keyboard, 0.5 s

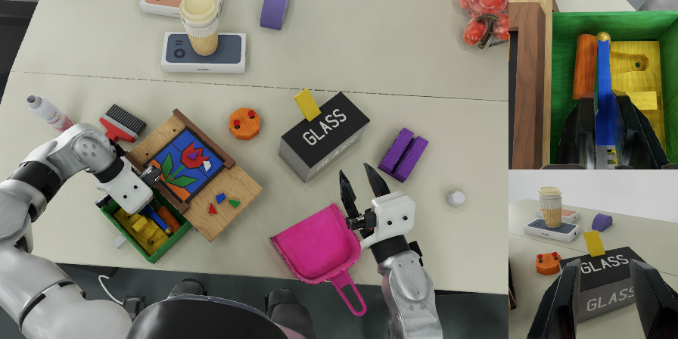R 151 547 196, -31 5 95, 95 -4 31, 33. L -185 680 168, 43 80 -41, -70 0 -72, 9. Camera 728, 0 94 35, 100 0 0

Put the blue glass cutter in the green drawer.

R> a19 f7 w3 k4 q3 l3 x7 L> j1 z15
